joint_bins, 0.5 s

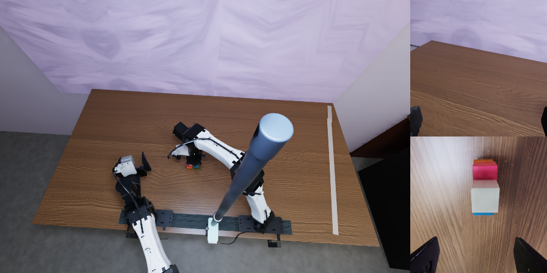R joints 50 122 105 -73 0 -40, 265 66 126, 0 1 -100, 100 0 0, 56. L joints 30 4 4 -8 14 -1, 223 336 206, 95 29 -11, 29 -95 7, 96. Camera -100 18 1009, 49 1 -87, 5 -100 2

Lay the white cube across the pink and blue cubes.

126 120 121 124 128 126 151 128 128 128 128 128 128 255
